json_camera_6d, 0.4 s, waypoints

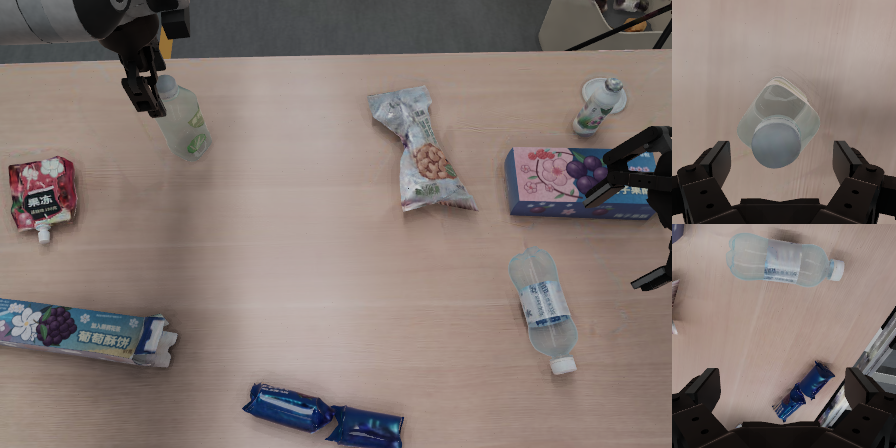R 279 17 552, -38 51 77, 32 86 -40, 85. L -244 -187 755, 1 41 91, 13 91 -40, 70. Camera 772, -1 -41 -91
{"right": {"position": [0.279, 0.017, 0.552], "rotation": [0.867, -0.096, 0.490, 0.322, 0.857, -0.403], "gripper": 0.085}, "left": {"position": [-0.244, -0.187, 0.755], "rotation": [0.991, -0.127, 0.042, 0.133, 0.905, -0.404], "gripper": 0.070}}

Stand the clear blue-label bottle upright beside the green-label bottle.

{"right": {"position": [0.298, 0.035, 0.605], "rotation": [0.865, 0.415, 0.283, -0.218, 0.818, -0.532], "gripper": 0.085}, "left": {"position": [-0.275, -0.204, 0.658], "rotation": [0.991, -0.122, 0.046, 0.130, 0.905, -0.406], "gripper": 0.070}}
